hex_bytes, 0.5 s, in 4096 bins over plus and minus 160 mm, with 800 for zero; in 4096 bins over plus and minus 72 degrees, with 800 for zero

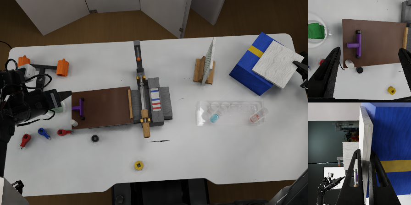R 510 784 388, -69 10 72, 8 99 -6, 9. L -288 674 230, 23 82 53, 93 -34 12, 80. Camera 895, 0 95 30, 100 0 0

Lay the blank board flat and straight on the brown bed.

7655278FB77F87E89DFFF800800800800800800251
